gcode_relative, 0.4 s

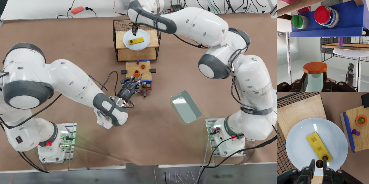R 581 16 255, 3 12 -99, -97 26 1, 17. L 299 12 182, 82 -57 0, 57 82 -1, 27. Camera -185 17 1055, 40 -1 -91, -4 -100 -1

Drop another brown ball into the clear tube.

T1 G91 G1 X-27.8 Y-0.4 Z78.9 A-0.1 B0.3 C-0.2 S0.0
T2 G91 G1 X0.0 Y0.0 Z0.0 A0.0 B0.0 C0.0 S0.1
